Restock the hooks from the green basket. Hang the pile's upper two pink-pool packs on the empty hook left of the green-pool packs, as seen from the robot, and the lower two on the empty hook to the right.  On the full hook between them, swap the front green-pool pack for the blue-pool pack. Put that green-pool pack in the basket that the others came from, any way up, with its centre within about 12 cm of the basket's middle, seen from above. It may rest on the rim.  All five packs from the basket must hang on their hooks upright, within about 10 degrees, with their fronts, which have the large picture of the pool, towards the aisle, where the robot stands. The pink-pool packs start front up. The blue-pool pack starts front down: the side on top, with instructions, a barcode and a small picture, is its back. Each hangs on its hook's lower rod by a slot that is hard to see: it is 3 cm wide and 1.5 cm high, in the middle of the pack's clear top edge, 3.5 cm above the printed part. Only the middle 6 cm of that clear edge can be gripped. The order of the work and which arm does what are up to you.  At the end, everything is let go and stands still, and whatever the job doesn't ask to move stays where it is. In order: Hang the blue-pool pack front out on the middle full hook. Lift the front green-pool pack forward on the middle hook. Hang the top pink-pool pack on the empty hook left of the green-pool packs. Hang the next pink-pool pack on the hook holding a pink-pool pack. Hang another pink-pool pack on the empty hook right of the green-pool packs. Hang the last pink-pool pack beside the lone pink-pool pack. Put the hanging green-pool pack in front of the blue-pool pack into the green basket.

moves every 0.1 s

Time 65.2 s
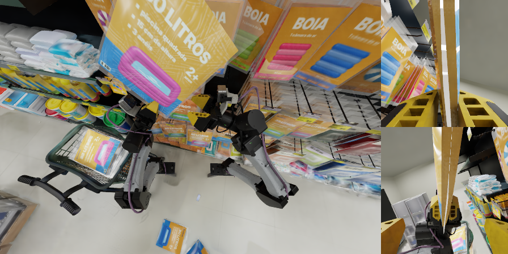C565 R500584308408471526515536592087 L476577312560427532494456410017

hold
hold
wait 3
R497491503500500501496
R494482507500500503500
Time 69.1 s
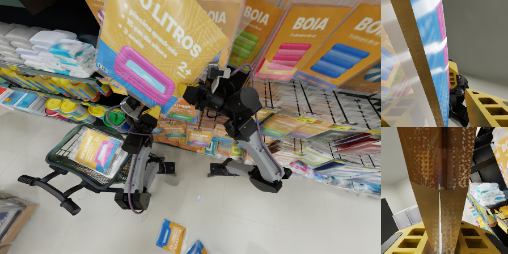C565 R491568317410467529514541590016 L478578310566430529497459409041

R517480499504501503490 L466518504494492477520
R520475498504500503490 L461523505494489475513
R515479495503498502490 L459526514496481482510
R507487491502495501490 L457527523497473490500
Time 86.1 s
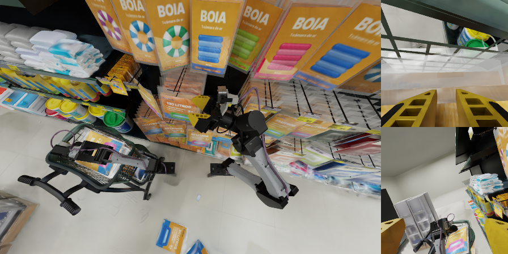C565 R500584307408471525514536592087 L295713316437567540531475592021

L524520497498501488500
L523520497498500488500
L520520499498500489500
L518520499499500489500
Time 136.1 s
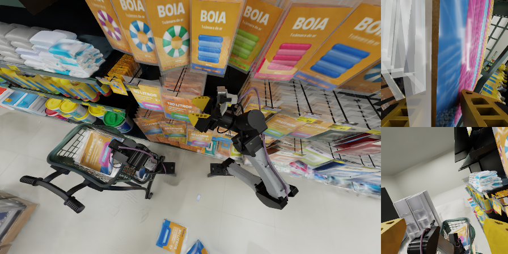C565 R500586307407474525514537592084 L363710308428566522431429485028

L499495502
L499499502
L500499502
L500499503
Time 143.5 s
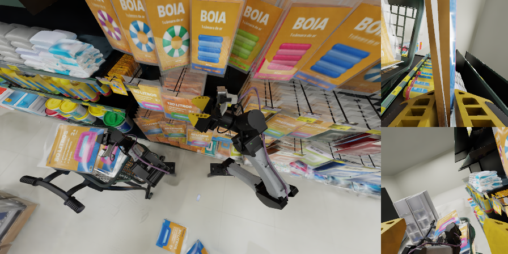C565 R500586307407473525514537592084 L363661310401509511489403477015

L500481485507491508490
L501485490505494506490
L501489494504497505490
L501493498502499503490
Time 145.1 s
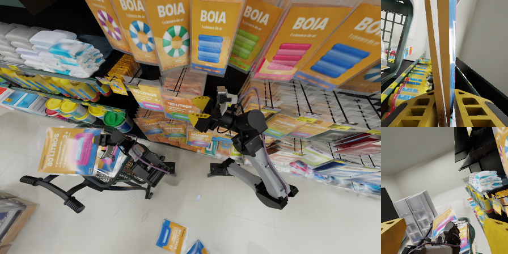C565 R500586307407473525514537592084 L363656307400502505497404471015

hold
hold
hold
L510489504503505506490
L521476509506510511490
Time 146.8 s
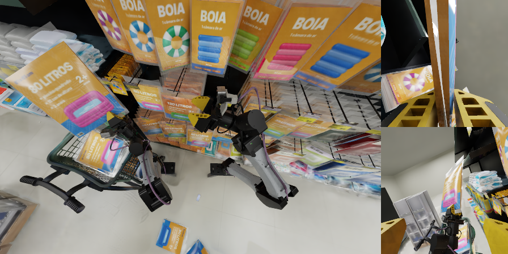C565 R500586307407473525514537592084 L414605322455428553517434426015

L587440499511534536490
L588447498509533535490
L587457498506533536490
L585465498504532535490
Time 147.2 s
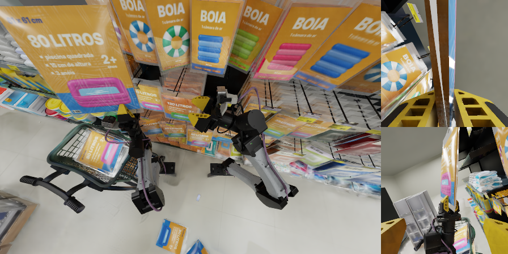C565 R500586307407473525514537592084 L442586317502412547510453412015

L579475499501529534490
L573483503497527533490
L563491507494523530490
L555496510491521527490
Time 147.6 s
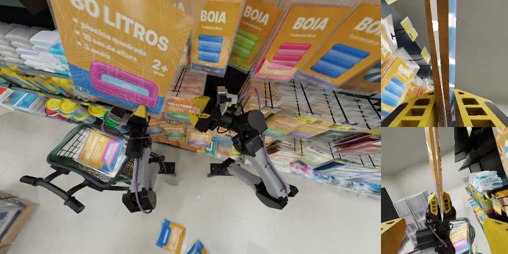C565 R500586307407473525514537592084 L464577309542415532502466406015

L544500515488517523490
L535503519486515519490
L519505528483509510490
L507507537481505503490
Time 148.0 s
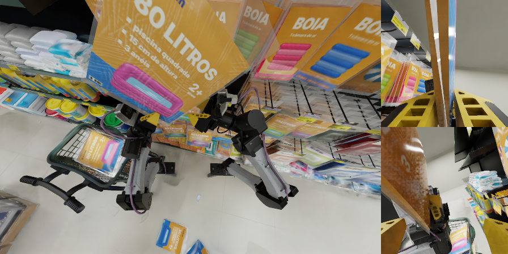C565 R500586307407473525514537592084 L478576300568429517497474403015

L498506543479502497490
L494503544478501494490
L492501543479501492490
L491500541480500492490
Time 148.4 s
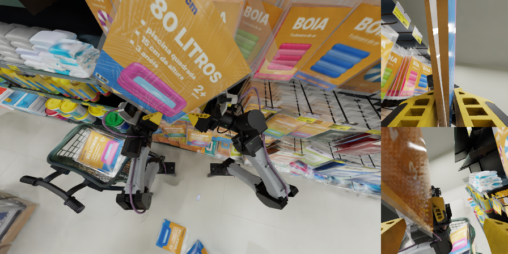C565 R500586307407473525514537592084 L480578302572433519498471404016

L491499537481500492490
L491498530484500492490
L491496521488500492490
L493495511493499493490
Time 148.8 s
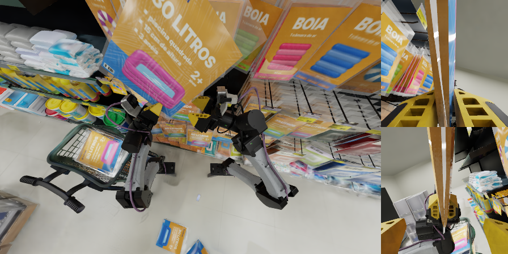C565 R500586307407473525514537592084 L478578311569434529495456410016

L495496503498499495490
L497497497
L500498494
L502499493504500502490
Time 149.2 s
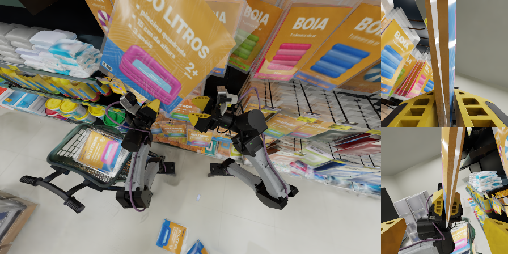C565 R500586307407473525514537592084 L477577313565432532494453412015

L502500493503500502490
L502500494503500502490
L502501495503500502490
L502501497
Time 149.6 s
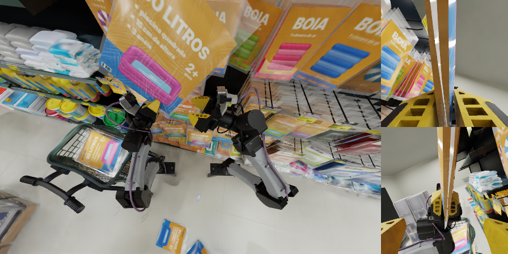C565 R500586307407473525514537592084 L477577312565431531494455411015

L502502499
L502502500
L502502501
L502502501
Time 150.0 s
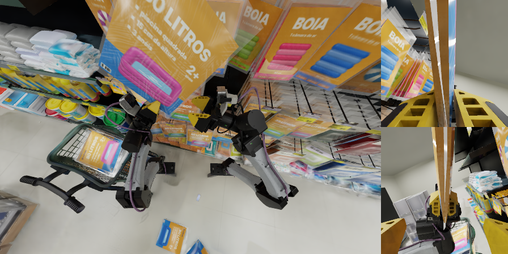C565 R500586307407473525514537592084 L477577311566431529495456410015

L501501502
L500501503
L500501503
hold
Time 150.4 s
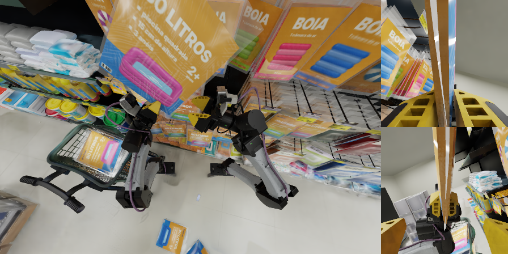C565 R500586307407473525514537592084 L477577312567432530495456410015

hold
hold
hold
hold
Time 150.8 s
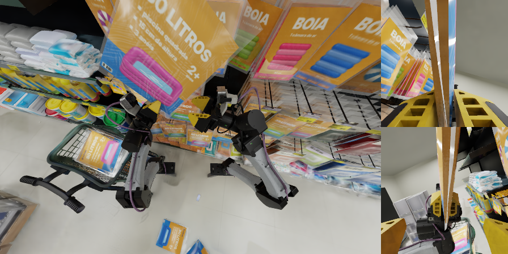C565 R501586307407473525514537592084 L477578312567432530495455411015

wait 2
R497492503500500501500
R495484506500500502500
R493473508501501504495
R491469512500502504495
R489469514499502504492
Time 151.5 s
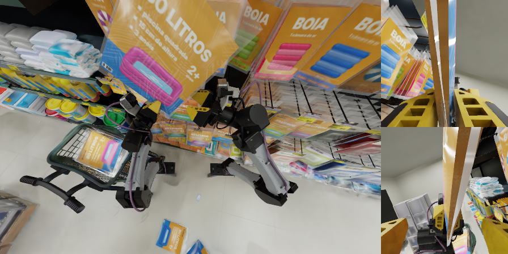C565 R499577309408469525514535592079 L477578312567432530495455411015

R490468514499502504495
R491470513498502504493
R490474513497502503500
R494480508498501503484
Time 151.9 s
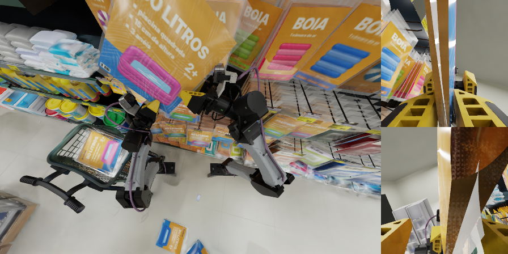C565 R495568314410466527514536592068 L476577312564430531495455411015

R496486506498501502486 L503502499
R497494504498501501460 L505504498500502504490
R497497503498501501460 L505504498500502504490
R498499502498500500460 L506504497500502505490
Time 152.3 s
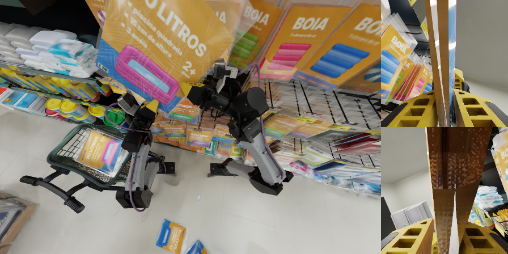C565 R495566316411465529515537592020 L476576312563429531494456410016

R498499500499499500477 L505504498500501504490
R497499499499499500484 L505504499500501504490
R497499499500499500484 L505505500499501504490
R498499499500499500485 L505505501499501504490
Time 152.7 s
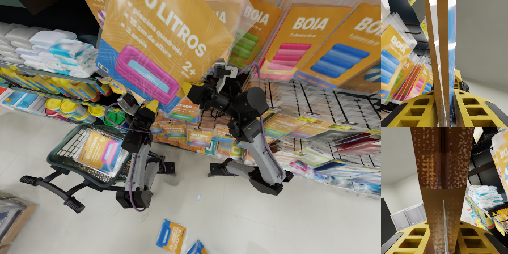C565 R495566316411466529515538591015 L476576312563429531494456410016

R498499499 L505505500499501504490
R498499499 L505505501499501504490
R498499499 L505505501499501504490
R498499499 L505505501499501504490
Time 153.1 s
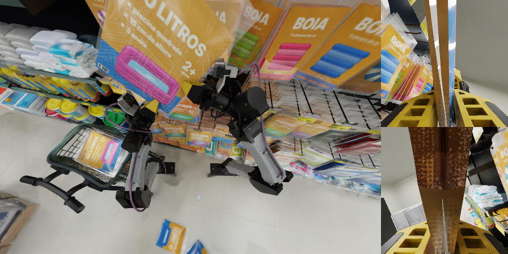C565 R495566316411466529515538591015 L476576312563429531494456411015

R498499499 L505504501500501504490
R498499499 L505505500500501504490
R498499500 L505504500500501504490
R498500500 L505504498500501504490
R498500500 L505504499500501504490
L505504499500501504521
L505505499500501504521
L504504499500501503516
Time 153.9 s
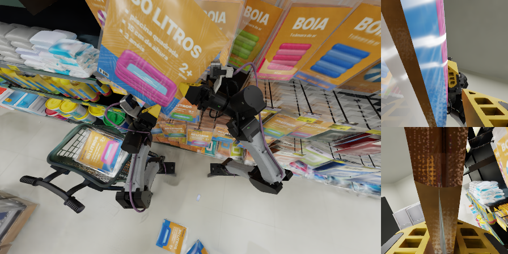C565 R492568316409469528514542590015 L479578310569433527496458409035

R505492498503501503490 L495499505498499496500
R508489497505502503490 L493497506497499494500
R500500500500500500490 L500500500500500500500
R500500500
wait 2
R507491499503501501490 L489504500498498491514
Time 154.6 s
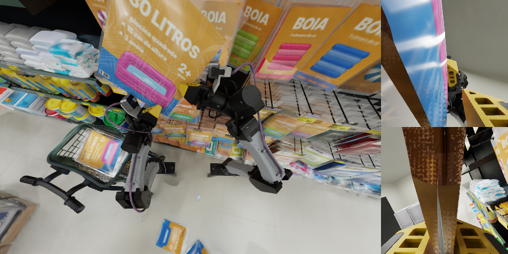C565 R492568316409470528513542590015 L479578309570434527496458409038

R514483498505502502490 L479508500496496483514
R519477498505502503490 L469517500495492477520
R523470497506502504490 L463521503495489474513
R521472494507502504490 L458514505501480478511
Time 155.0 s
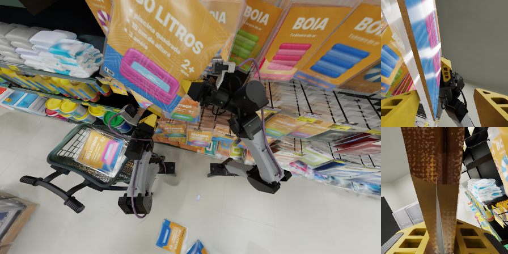C565 R495566319409471530516542589015 L473584306558425532495458410061

R517479493507502503490 L455507509506472482500
R518497497509505495490 L456508515508464487506
R523512503513508488490 L459514517508461491500
R532529507516512481490 L486529527502467499506
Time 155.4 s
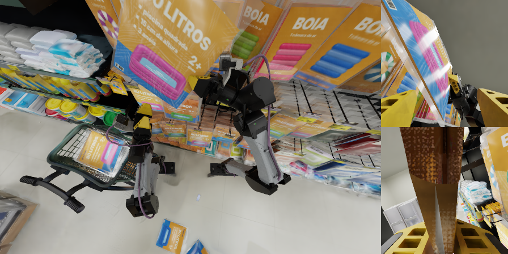C565 R500567322409473533522538590016 L464586308541417538517466408068

R537541507518514476490 L510540537497474506500
R535557503517510473490 L539550538491487512506
R530567502516506471490 L553554539487491516500
R524579501511501472490 L561559531486494520506
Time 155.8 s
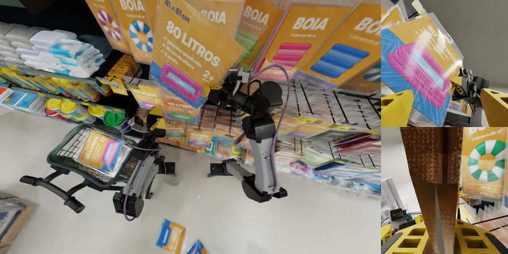C565 R515585329412493548546516587016 L477598313547423542528467410076

R520585501508498474490 L564562525487493523500
R517589496504495477490 L562569520489490526506
R515589491503494480490 L561573516490487529500
R515587483502492483490 L556579518491483532506
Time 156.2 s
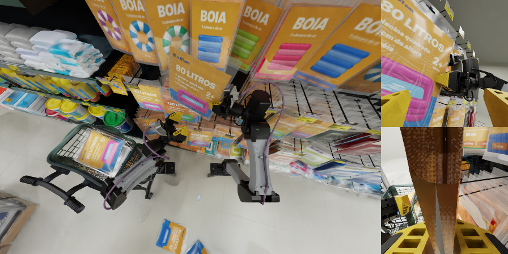C565 R524615333415515551552506585016 L498614312565438545532469411083

R516584476502491486490 L552582519491480535500
R518580468502492489490 L544579520492479536506
R519579464501494492490 L539576519493479535500
R519574459500497496490 L532566516494482532506
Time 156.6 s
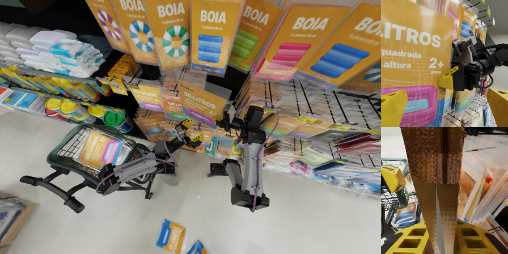C565 R535644329422531554556499583016 L515634313576464554549477416090

R519570457499500500490 L527558513494485529505
R515560456500504505490 L515538511496488520500
R510550457501507510490 L504519511498490511500
R502537462503509514490 L498508511499492504500
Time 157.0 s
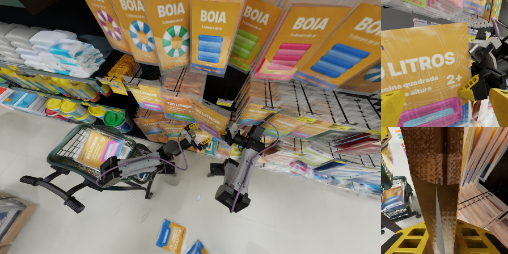C565 R548670319436543564570496572016 L522647314578483561559486420094

R497525469504510517490 L496502509499494501500
R494509482506507518490 L497501507499495500500
R494497492507504519490 L498501506499496500500
R498488503508501519490 L498500506499496500500
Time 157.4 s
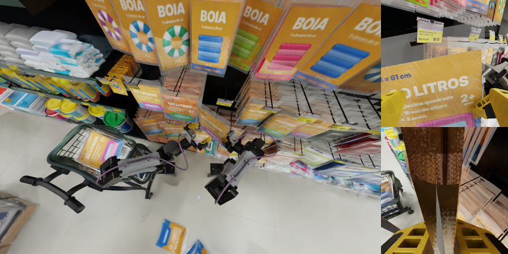C565 R553681314444545570576493565016 L521648315576483563561487422094

R502486509507500521490 L499500505500497500500
R504486511507501521490 L499499503
R505485512508501519490
R504482512509502518490
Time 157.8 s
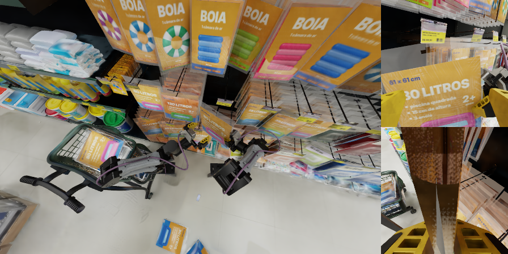C565 R558686317441544567574497567016 L521647316575483564563486423094

R503481511509503518490
R501478510509504517490
R501477510508505518490
R497474508507505519490
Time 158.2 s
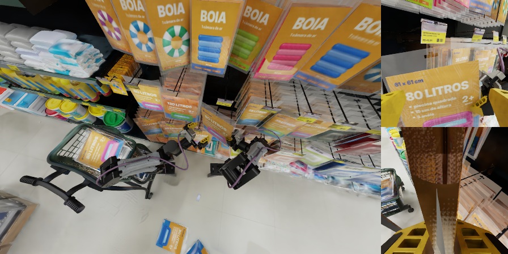C565 R562689319440544567573495568016 L521647316575483564563487423094

R493473506506505520490
R490471504506505520490
R489471503505505520490
R489471503505506521490
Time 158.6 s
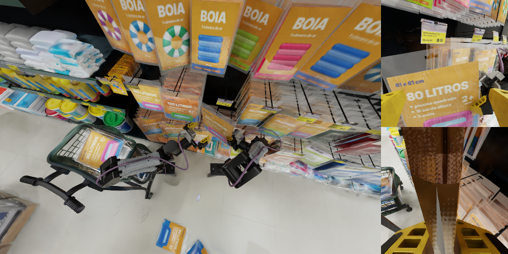C565 R563689320440544567572493569016 L521647316575483564563487423094

R489470503505506521490
R489471503504506521490
R489472503504505521490
R490475502504505519490
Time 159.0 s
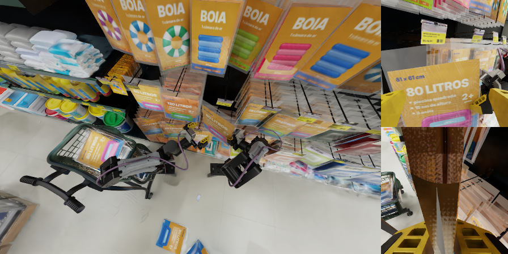C565 R562687320439539569574496568016 L520647316574482564563486423094

R491478502503504517490
R493482501503504513490
R495486501502503510490
R496490501502502507490
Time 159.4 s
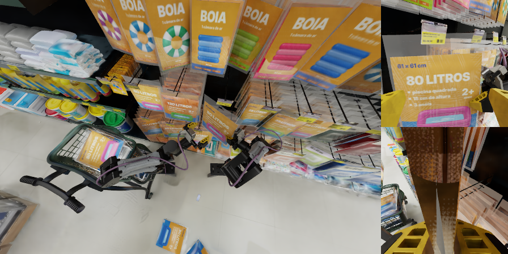C565 R560683320437532571576503565016 L520647316574482564563486423094

R498494501501501504490
R499498500
hold
hold
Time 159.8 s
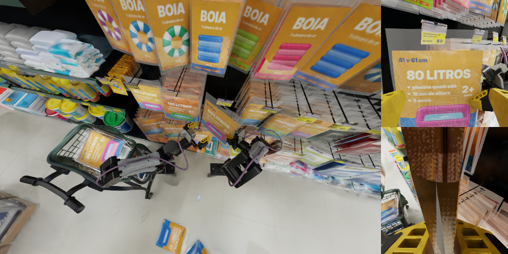C565 R559682320437529572576505565016 L520647316574482564563486423094

hold
hold
R502500504500498500490
R504499508499496501490
R506498513499495502490
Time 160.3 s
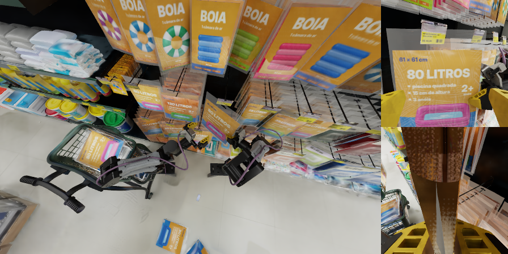C565 R560681322436528571575506566016 L520647316574482564563486423094

R506498516500494502490
R505499517500496501490
R505500518
R505500519
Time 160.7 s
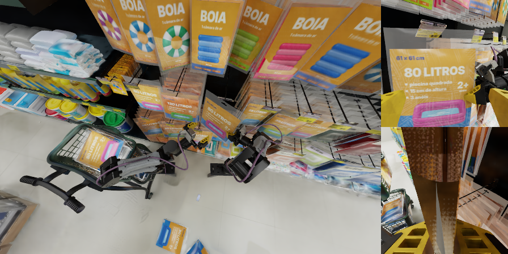C565 R561681326431528567571508569016 L520647316574482564563486423094

R506500521
R507502518
R507503516503502499490
R506506512504502499490
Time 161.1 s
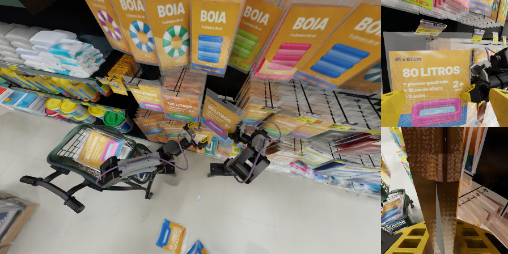C565 R562683330432529567572510569016 L520647316574482564563486423094

R504510509504501500490
R501514505503500500490
R500516504
R500513508503500500490
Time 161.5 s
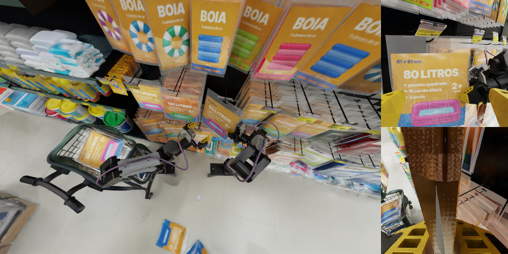C565 R563685331432528568572510568016 L520647316574482564563486423094

R501510511504500499490
R503509516503499499490
R505508519503499498490
R507506524503499497490
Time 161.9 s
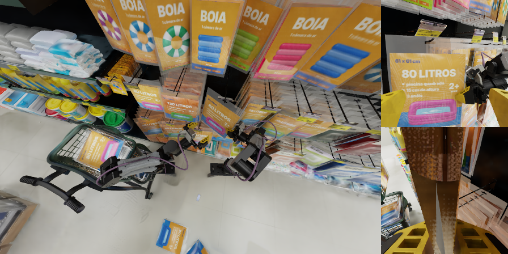C565 R563687334431525568572510569016 L520647316574482564563486423094

R510504527504499496490
R512503529504498496490
R514502531505498495490
R514501530505499494490
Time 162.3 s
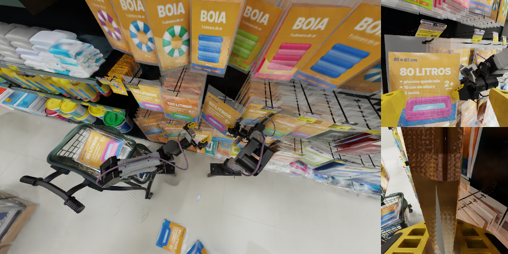C565 R565688342429523566569510571016 L520647316574482564563486423094

R512500526505499494490
R509499520505500494490
R508499515505500494490
R506499510505500493490
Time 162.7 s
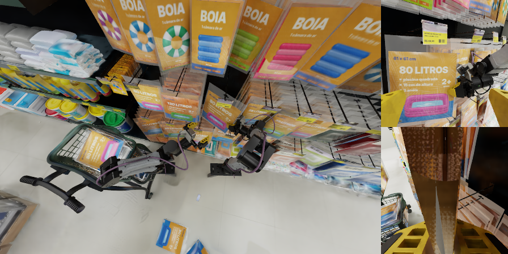C565 R566688345428523566569510572016 L520647316574482564563486423094

R505499509505500493490
R505499509505500494490
R505500508504500494490
R505500508504500494490
